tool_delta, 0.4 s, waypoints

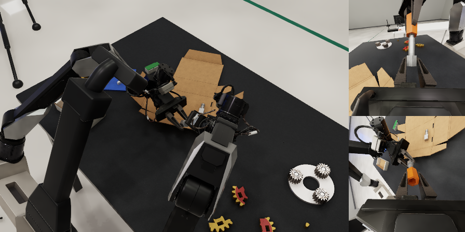R 66 776 634, -29 64 71, 80 57 -18, 25. L 32 840 689, 58 3 -82, -81 9 -57, 22. Camera 964, 0 76 65, 100 0 0

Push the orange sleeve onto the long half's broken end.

R501500498500500500475 L506501508500500500478
